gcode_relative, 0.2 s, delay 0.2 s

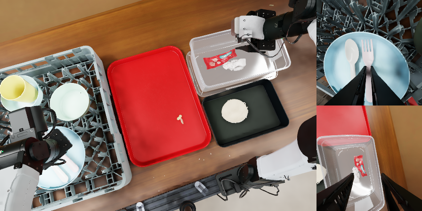R 400 -342 197, 41 35 -84, 90 -27 33, 60. L 275 288 121, 15 23 -96, 43 -89 -15, 12. Camera 161 -5 751, 21 -7 -97, -33 -95 -1

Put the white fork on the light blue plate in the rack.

T1 G91 G1 X0.0 Y0.0 Z0.0 A0.0 B0.0 C0.0 S60.2
T2 G91 G1 X0.0 Y0.0 Z-0.5 A-0.1 B-0.1 C-0.3 S23.6
